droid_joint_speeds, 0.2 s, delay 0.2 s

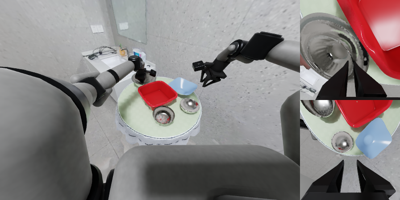R joints -38 82 -19 -137 6 40 -81, 468 -235 199, 14 15 -98, 99 -2 14, 35. L joints -54 20 -42 -71 -34 22 -77, 669 116 76, 22 -5 -97, -96 14 -23, 12. Torso joints 706. Base. Camera 65 60 482, 70 -1 -71, -1 -100 0

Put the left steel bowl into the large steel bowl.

[0.00, 0.00, 0.00, 0.00, 0.00, 0.00, 0.00, 0.60, -0.05, 0.31, -0.12, -0.52, 0.21, 0.09, -0.09, 0.84, 0.000, 0.000, 0.000, 0.00]
